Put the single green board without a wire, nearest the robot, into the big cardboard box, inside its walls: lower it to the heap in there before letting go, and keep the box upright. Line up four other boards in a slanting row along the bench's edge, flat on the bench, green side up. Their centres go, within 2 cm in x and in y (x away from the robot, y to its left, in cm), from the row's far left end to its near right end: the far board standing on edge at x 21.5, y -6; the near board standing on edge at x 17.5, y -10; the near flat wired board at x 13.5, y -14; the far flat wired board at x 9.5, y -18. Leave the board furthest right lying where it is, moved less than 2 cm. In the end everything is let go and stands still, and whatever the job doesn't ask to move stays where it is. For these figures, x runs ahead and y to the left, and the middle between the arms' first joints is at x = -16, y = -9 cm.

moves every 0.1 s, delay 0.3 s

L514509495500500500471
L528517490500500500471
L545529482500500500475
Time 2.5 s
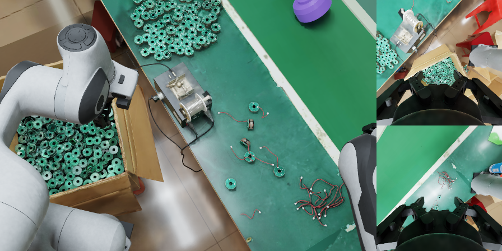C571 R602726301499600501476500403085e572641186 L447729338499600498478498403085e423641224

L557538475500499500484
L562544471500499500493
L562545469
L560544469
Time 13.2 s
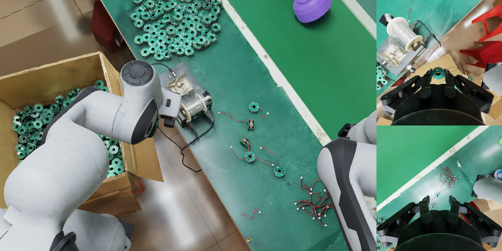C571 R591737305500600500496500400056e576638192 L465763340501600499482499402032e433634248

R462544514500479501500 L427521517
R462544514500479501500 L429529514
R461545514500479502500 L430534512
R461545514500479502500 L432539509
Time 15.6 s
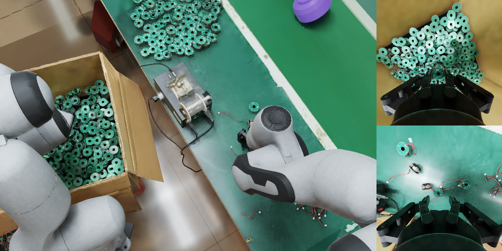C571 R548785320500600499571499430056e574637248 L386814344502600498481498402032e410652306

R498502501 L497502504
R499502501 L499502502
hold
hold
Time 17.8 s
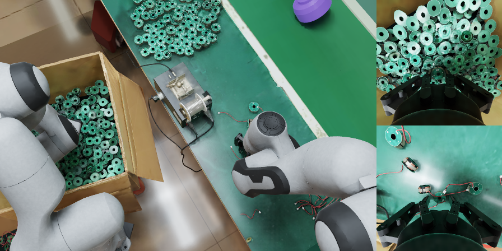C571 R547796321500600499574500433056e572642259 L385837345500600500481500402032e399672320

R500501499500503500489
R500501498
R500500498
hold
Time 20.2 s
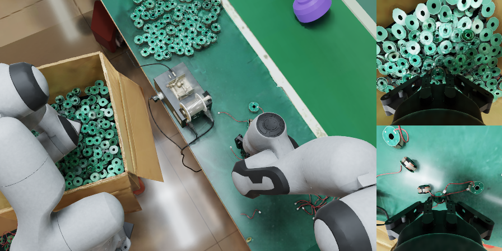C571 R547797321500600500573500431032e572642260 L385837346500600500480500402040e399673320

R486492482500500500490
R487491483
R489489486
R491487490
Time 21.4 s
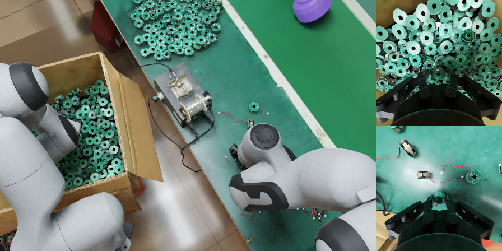C571 R543794313500600500576500435032e571640254 L385838346500600500480500402055e399673320

R496493499
R498494499
R499496499
hold
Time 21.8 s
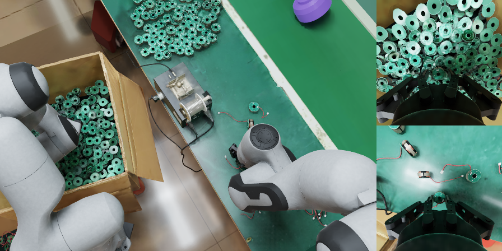C571 R542793313500600501575501434032e571639253 L385838346500600500480500402055e399673320

hold
hold
R501502500
hold
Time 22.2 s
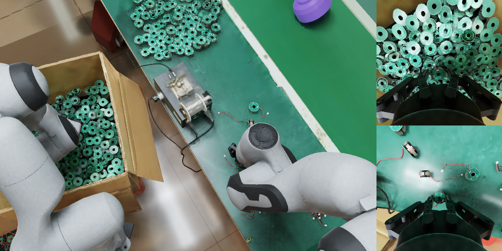C571 R542792313500600500574500433032e571639251 L385838346500600500480500402055e399673320

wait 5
R495495496500497501490 L499485499
R491490491500495501490 L500470499
R488486488500493500490 L500460499
R488493488500494500490 L501448498
R489501490500495500490 L502442496
R490510491500497500490 L503440494497500499500
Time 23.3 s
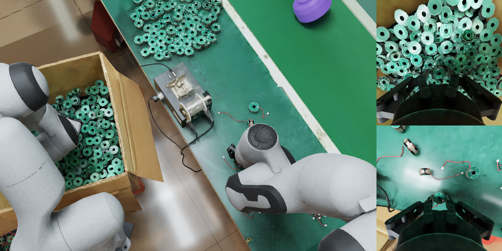C571 R540791311500600500575500434032e571638251 L385835347499600501480501402055e400670319

R492513493 L504438493497500498500
R492515496 L505438493497500498500
R492516499 L506440492498499498500
R493515502 L507440492
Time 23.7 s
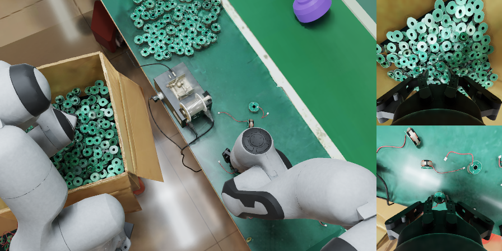C571 R537791308500600499578499437032e570638250 L384821348498600502480501402055e406659312

R493513503 L508441492
R494512505 L508442492498500498500
R495509506 L509442492
R495507507 L509442492
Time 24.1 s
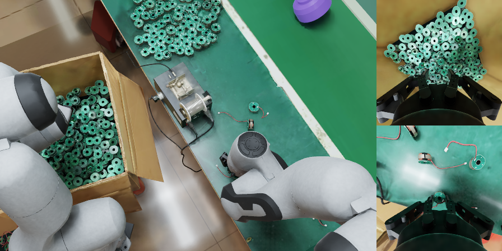C571 R536794306501600498578498437032e569639252 L384806349498600501481501402055e414648301

R495505507 L510443492
R495505507 L510443493
R495504508 L510445493
R496504508 L510449492
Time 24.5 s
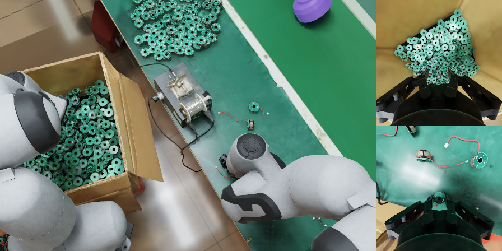C571 R536795305501600498578498437032e569640253 L385791350498600501481501402055e419640287

R497504506 L508459491
R498504504 L507465491
R498503502 L507471491
L506475491
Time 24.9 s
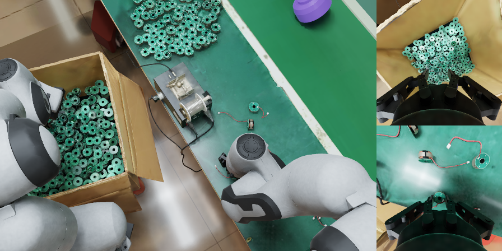C571 R535796307500600500578500437032e569640254 L387778351499600502481501402055e422636274

L506478492
L505481492
L504482493
L504483493
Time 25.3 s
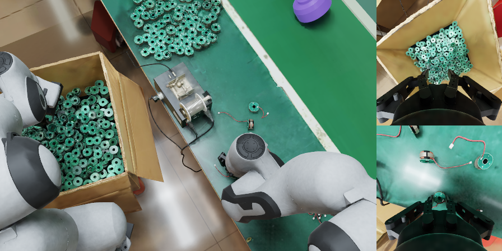C571 R535797307500600500578500437032e568641255 L388771351499600502481502402055e424634267

L504483494
L504483495
L503485495
L502488495
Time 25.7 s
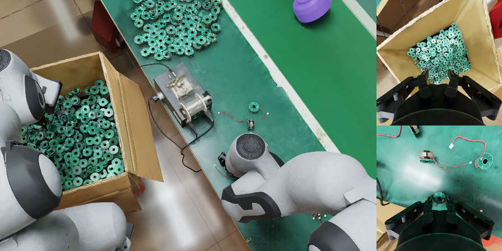C571 R535797307500600500578500437032e568641255 L389768351499600502481502402055e425634264

L501490495
L501492495
L501492495497501499500
L501492495497501499500
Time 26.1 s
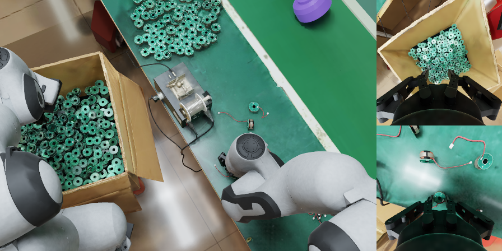C571 R535797307500600500578500437032e568641255 L389767351499600502481502402055e425634262

L501493496
L500494497
R502500499 L500497498
R502500498
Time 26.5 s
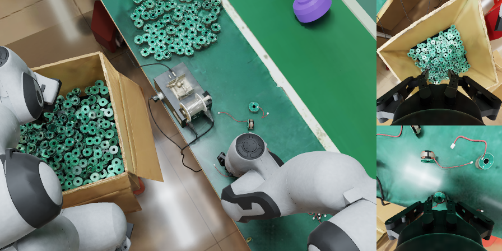C571 R534797308500600500578500438032e568641255 L390765350500600500481500402055e425634261

R502500498
R502500499 L500502499
R502500499 L500502500
R502500499
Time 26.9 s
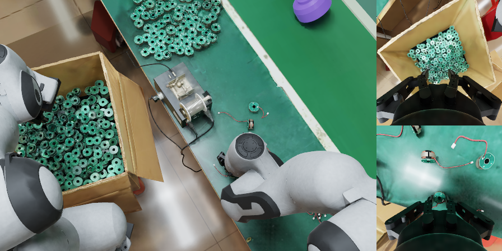C571 R534797308500600500578500438032e568641255 L390764350500600500481500402055e425634260

R502500499
R502500498 L499502500
R502500499 L499502500
R502500499 L499502500
R502500498 L499502500
R502500499500500500517
R502499499500500500517
R502499498500500500517
R502499499500500500511
hold
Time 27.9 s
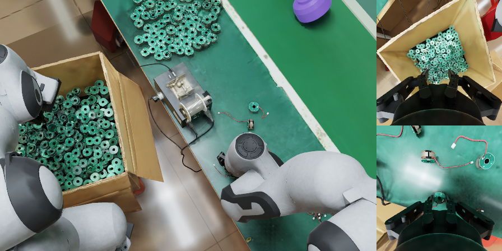C571 R534797307500600500578500438039e568641255 L390765350500600499481499402055e425634260

R500498501
R499498501
R499498501
R499498501
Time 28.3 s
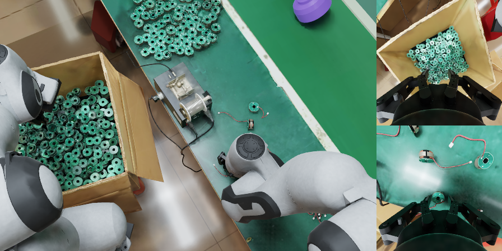C571 R535797307500600500578500437050e568641255 L390765349500600499480499402055e425634261

R499498501
R499498501
R499498501
R499498501
R499498501
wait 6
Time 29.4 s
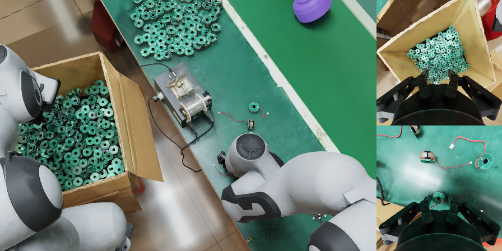C571 R534796308500600500578500437050e568640254 L390765350500600500480500402055e425634261

R504494506501504497500
R507488512503509494500
R510480522504515490500
R511473528505520486500
R508470534506522485500
R506469536506523484500
R506473538506524484506
R507477540506524483506
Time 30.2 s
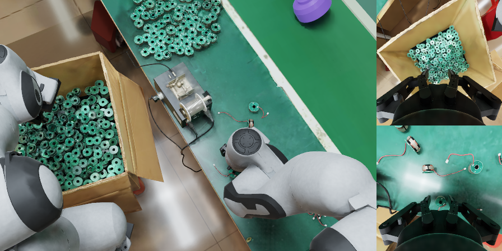C571 R537790315509599505567497426050e568639252 L390765350500600500480500402055e425634261

R509483543507524483500
R510489545507524483500
R511499547506525483500
R512506547506524483500
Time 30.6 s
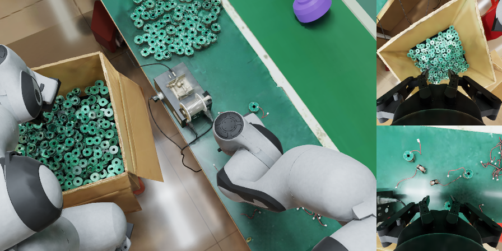C571 R538780327525596508546495411056e567639251 L390765350500600500480500402055e425634261

R509511537504518486500
R508514534504516487500
R508514531504515488500
R509513529504514488500
